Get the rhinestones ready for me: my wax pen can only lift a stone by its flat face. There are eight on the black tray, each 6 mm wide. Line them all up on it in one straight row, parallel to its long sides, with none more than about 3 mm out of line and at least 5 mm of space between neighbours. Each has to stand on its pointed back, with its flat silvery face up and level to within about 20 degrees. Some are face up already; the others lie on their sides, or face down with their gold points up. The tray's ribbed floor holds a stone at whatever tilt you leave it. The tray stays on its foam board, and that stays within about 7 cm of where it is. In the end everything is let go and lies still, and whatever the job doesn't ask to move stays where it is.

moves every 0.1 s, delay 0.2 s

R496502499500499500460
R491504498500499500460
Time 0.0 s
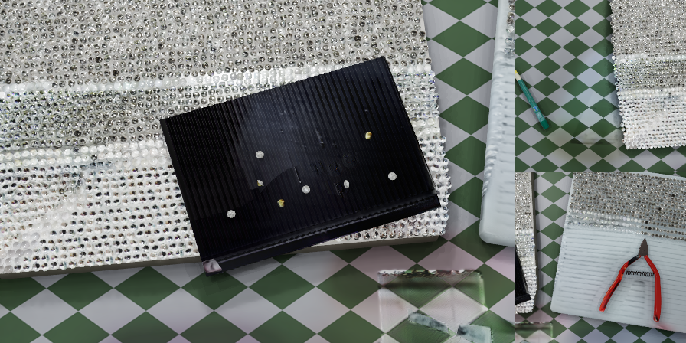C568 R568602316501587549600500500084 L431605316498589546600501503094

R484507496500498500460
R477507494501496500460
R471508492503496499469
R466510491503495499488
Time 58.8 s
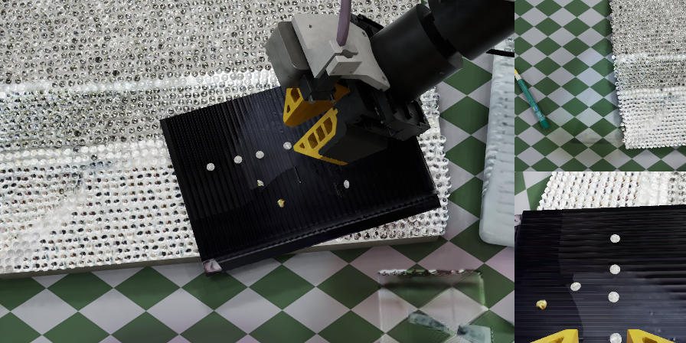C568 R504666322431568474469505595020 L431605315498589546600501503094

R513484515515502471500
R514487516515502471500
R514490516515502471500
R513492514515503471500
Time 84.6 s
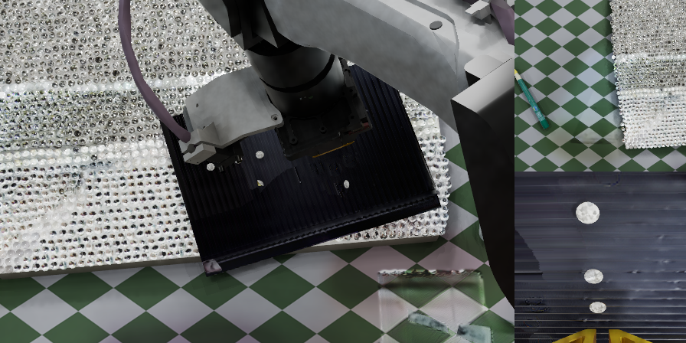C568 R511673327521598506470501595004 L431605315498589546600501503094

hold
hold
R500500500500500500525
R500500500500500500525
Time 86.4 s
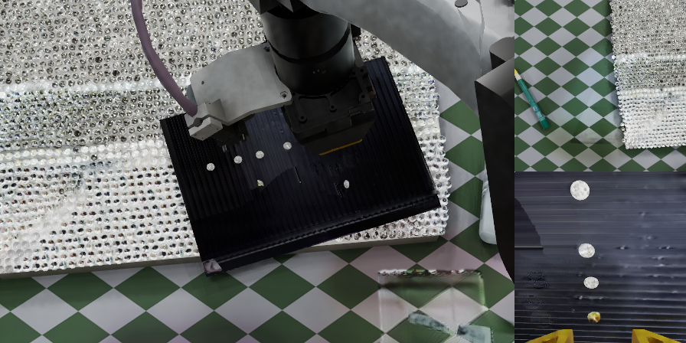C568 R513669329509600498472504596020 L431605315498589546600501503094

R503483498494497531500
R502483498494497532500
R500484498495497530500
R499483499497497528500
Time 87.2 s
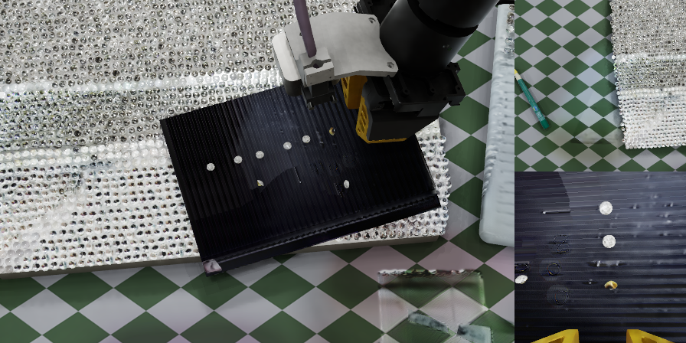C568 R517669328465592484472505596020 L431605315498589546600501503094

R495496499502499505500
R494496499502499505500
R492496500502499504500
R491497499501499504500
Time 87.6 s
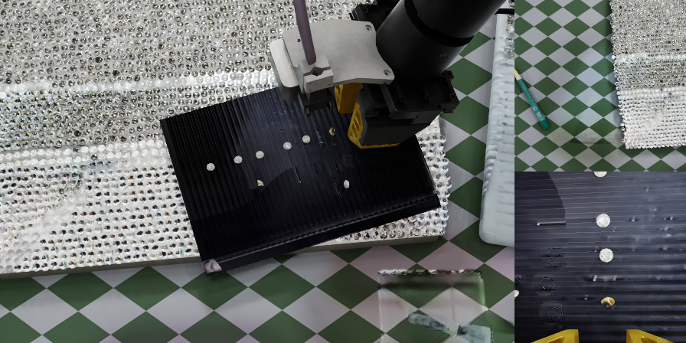C568 R516671328463592485471504596020 L431605315498589546600501503094

R491497499501499504500
R493497499500500504500
R495496499500500503500
R496496499500500503500
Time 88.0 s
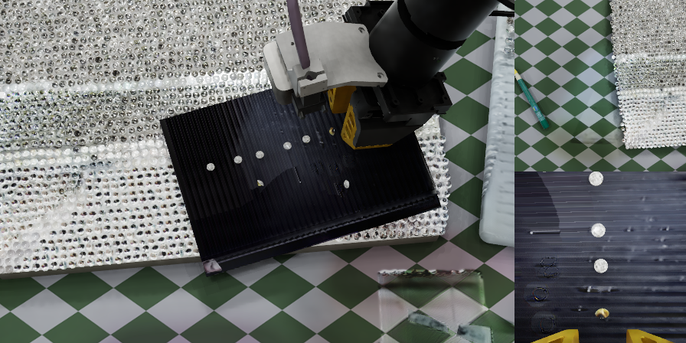C568 R514672328462591486470502595020 L431605315498589546600501503094

R496496499500500503500
R496496499500500503500
R496496499
R497497500
R498497500
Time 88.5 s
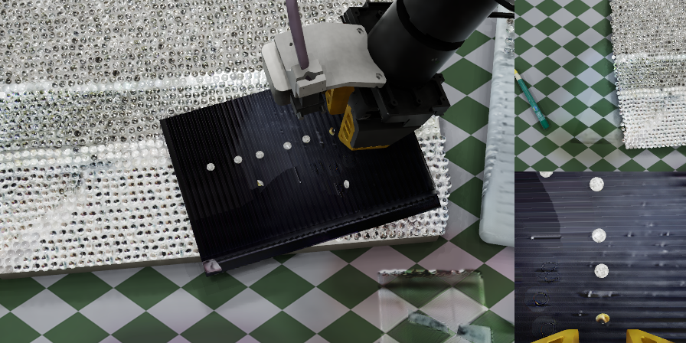C568 R514672328461591486470502595020 L431605315498589546600501503094

R499497500
R500498500
R500497501
R500497501
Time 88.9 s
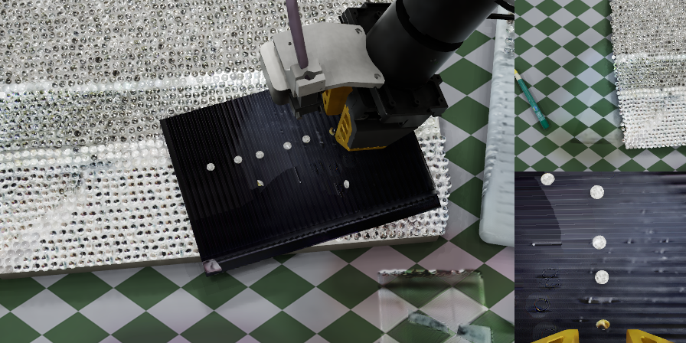C568 R513671327460590485470502595020 L431605315498589546600501503094

R500497501
R500497501
R500497501
R500497501
R500497501
R500498501
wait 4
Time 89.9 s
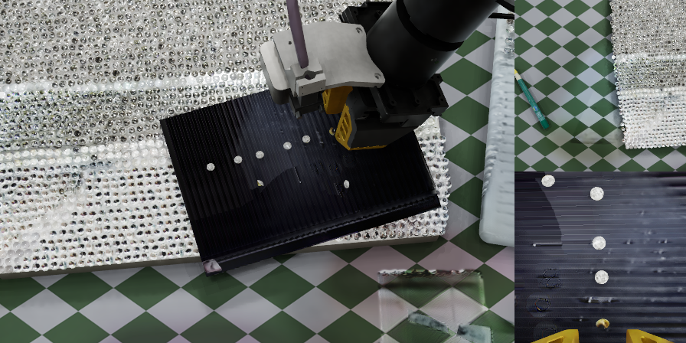C568 R513671328459590486470502595020 L431605315498589546600501503094

R499502500
R497505500
R496507499
R496509497
R497511495
R499510496
R500508496
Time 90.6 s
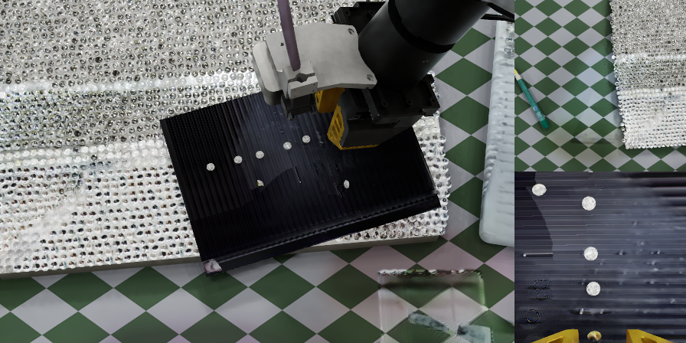C568 R511672328459590488470499595020 L431605315498589546600501503094

R501507497
R501507498
R502507498
R502507498
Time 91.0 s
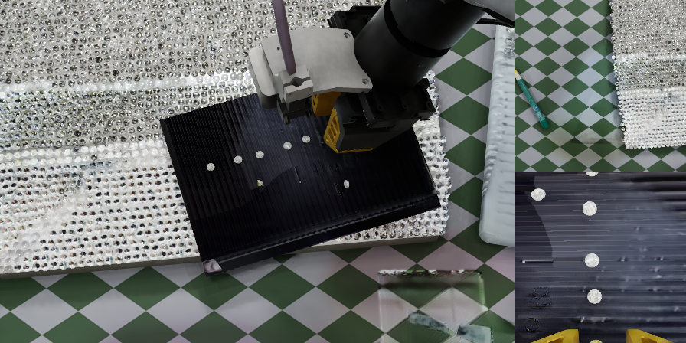C568 R511672328459590487470500595020 L431605315498589546600501503094

R502506498
R501506498
R501505499
R501505499
R501505499
R501504499
R501503499
hold
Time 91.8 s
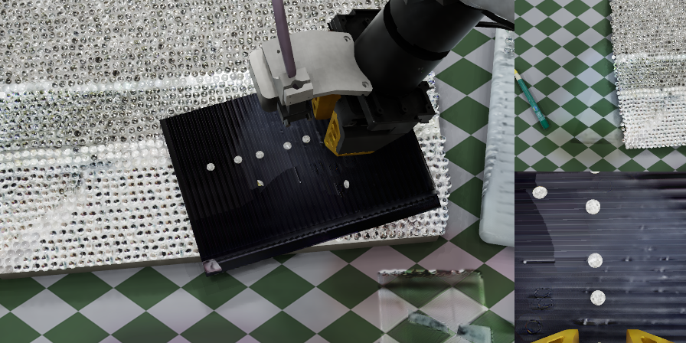C568 R511673327459590486470501595020 L431605315498589546600501503094

hold
hold
R500500500500500500485
R500500501500500500485
R500500500500500500495
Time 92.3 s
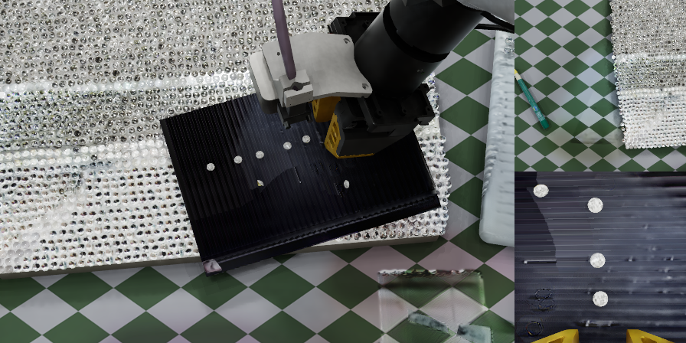C568 R511674327459590486470501595010 L431605315498589546600501503094

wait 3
R500495502
R499490503
R497482506
R495473510502500499500
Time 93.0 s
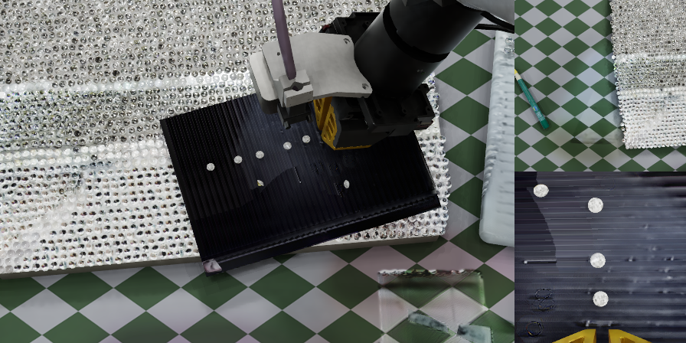C568 R511674327460590486470502595004 L431605315498589546600501503094

R495475512505500495500
R496480510507500489500
R498484506508500483500
R501483507510501479506
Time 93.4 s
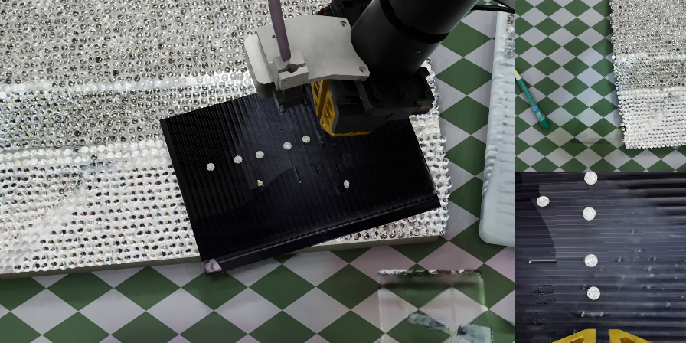C568 R510669328466593486469504595004 L431605315498589546600501503094

R504482507512501476500
R507481508513502475500
R508481508514502475500
R509481508515502475500
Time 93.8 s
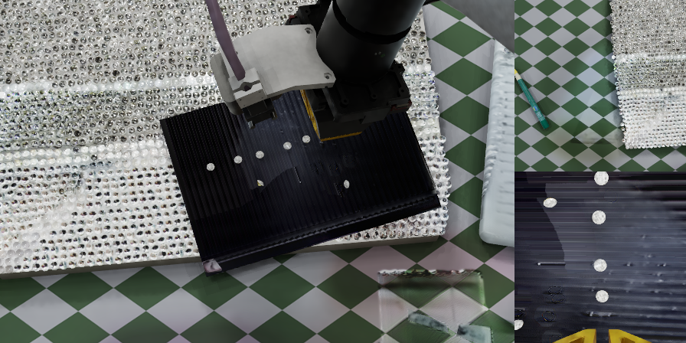C568 R510668326486598490468505595004 L431605315498589546600501503094

R510483508514502476500
R510484508513502477500
R507495508511502483500
R505506508509502488500
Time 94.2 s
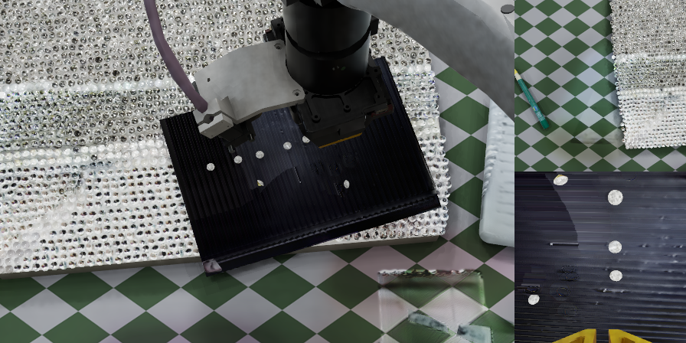C568 R511665325510599498468505595004 L431605315498589546600501503094

R504507506506501492500
R504509504504501495500
R502510503503500496500
R501510502502500497500
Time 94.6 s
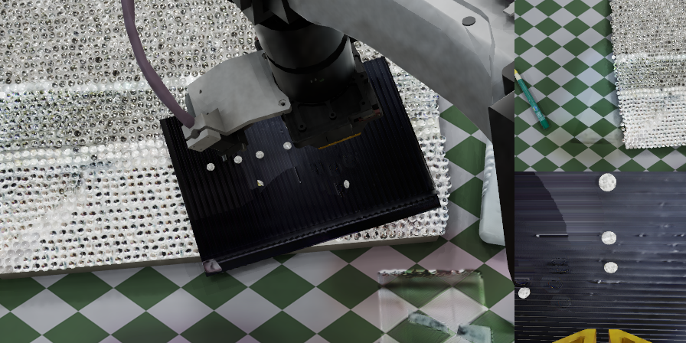C568 R512667326519598504470502595004 L431605315498589546600501503094

R500510501501500497500
R500508501
R500507502
R500507501
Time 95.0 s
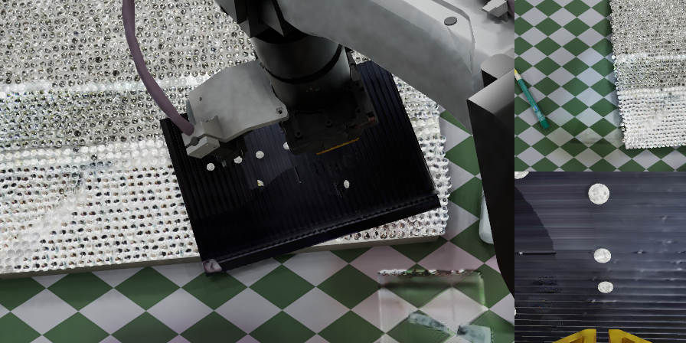C568 R511671327520598504470502596004 L431605315498589546600501503094

R500507501
R501504500
hold
hold
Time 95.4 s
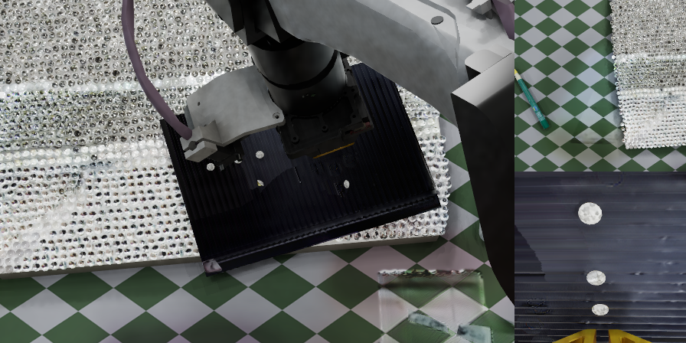C568 R511673327520598504471502596004 L431605315498589546600501503094

hold
hold
hold
hold
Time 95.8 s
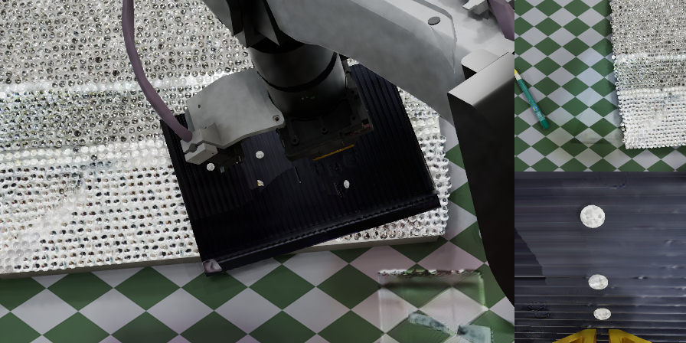C568 R511673327521598504470502595004 L431605315498589546600501503094

hold
hold
hold
hold
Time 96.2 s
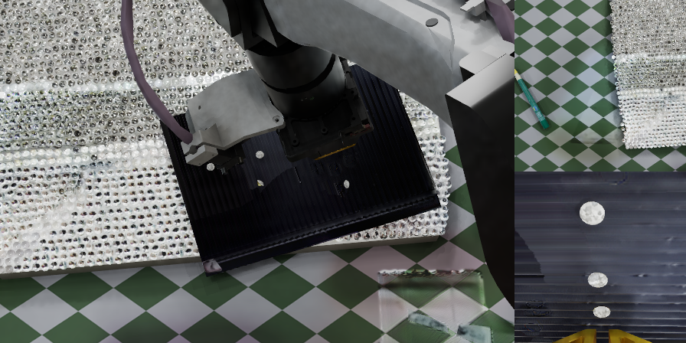C568 R512673327522598505470502595004 L431605315498589546600501503094

R499500500500500500525
R499500500500500500525
R499500500500500500514
R500500501
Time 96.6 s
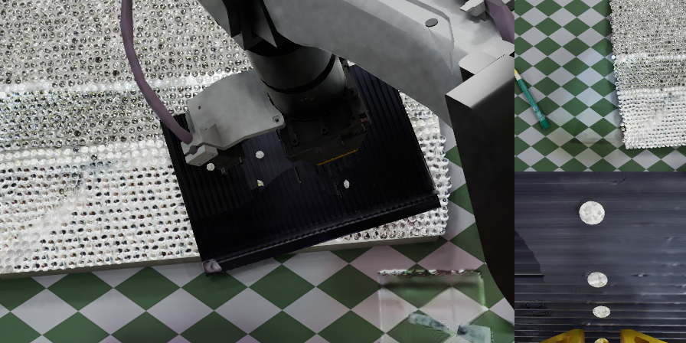C568 R511673327522597505470502595028 L431605315498589546600501503094

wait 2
R499494502
R498489504
R496481508501500502500
R495474511501500503500
R496478509499500509500
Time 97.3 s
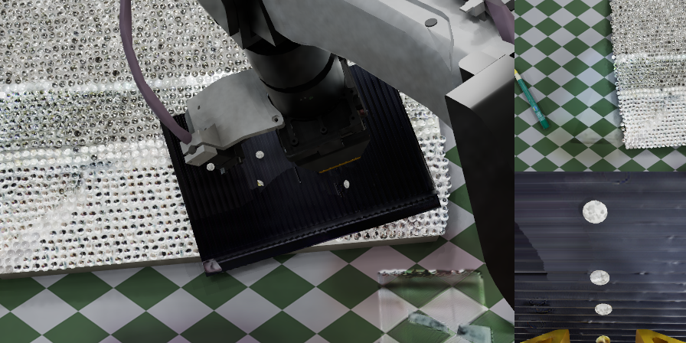C568 R511672327522597505470502595028 L431605315498589546600501503094

R497483508497501515500
R499486505494501521491
R501483504493501526491
R499480502494500530495
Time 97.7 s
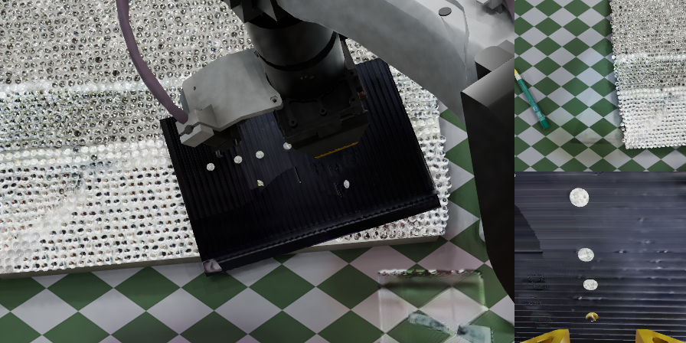C568 R511669329512599500472504596023 L431605315498589546600501503094

R498479499494499531500
R497480498493499532500
R497481498493499532500
R497481498494499533500
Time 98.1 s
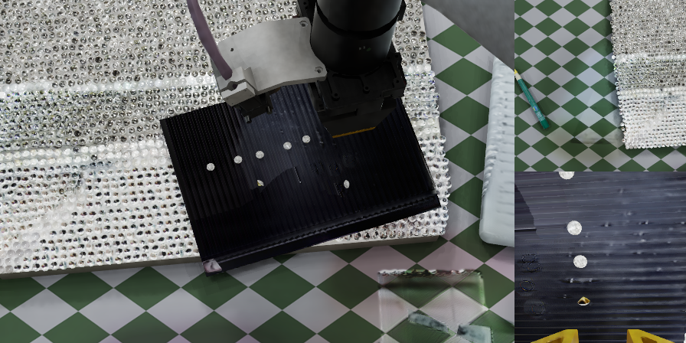C568 R513668330490599493475504597020 L431605315498589546600501503094

R496480498495499533500
R496478498496499534500
R496477499497499534500
R496477500497499534500
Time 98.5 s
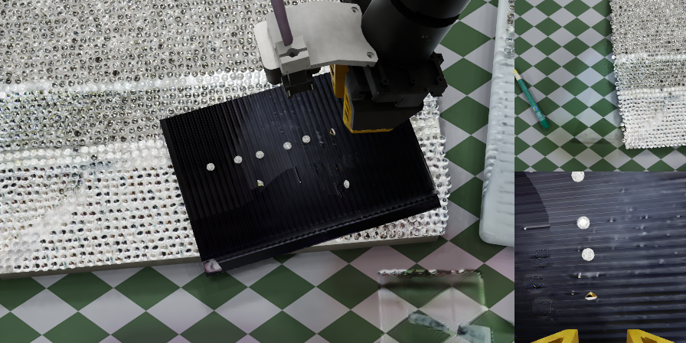C568 R515667330463592485477506597020 L431605315498589546600501503094

R497479500497500534500
R497483499496500533500
R498488498495500532500
R499495495495500528500
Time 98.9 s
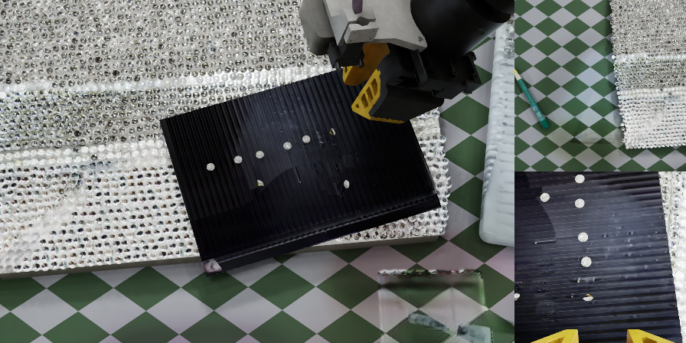C568 R516663331439577484477502597020 L431605315498589546600501503094

R500498495497500524500
R497501495498500517500
R494503496499500512500
R493504496500501509500
